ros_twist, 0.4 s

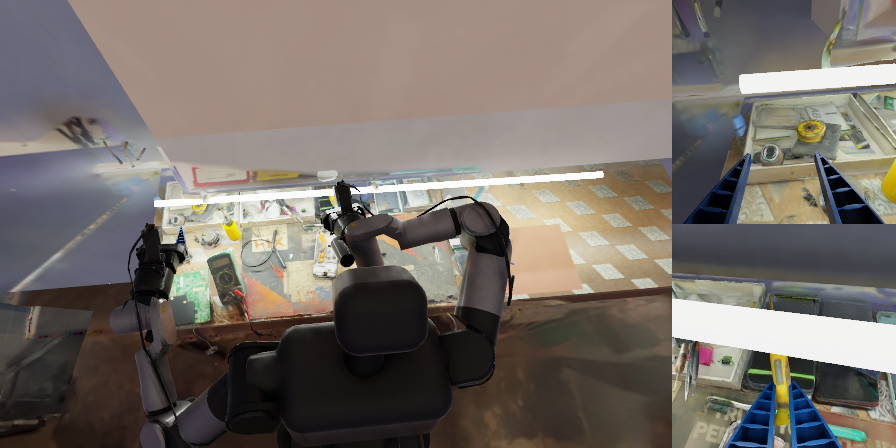R 480 10 88, 76 19 -62, 21 -98 -5, 10. L 434 476 130, 96 -1 -27, -3 -100 -5, 52. Camera -122 40 1145, 46 -2 -89, -9 -100 -2

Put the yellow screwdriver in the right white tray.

right_twist: {linear: {x: -0.014, y: 0.140, z: -0.015}, angular: {x: 0.19, y: -0.12, z: 0.00}}
right_gripper: {position: 0.000}
left_twist: {linear: {x: 0.000, y: 0.000, z: 0.000}, angular: {x: 0.00, y: 0.00, z: 0.00}}
left_gripper: {position: 0.052}
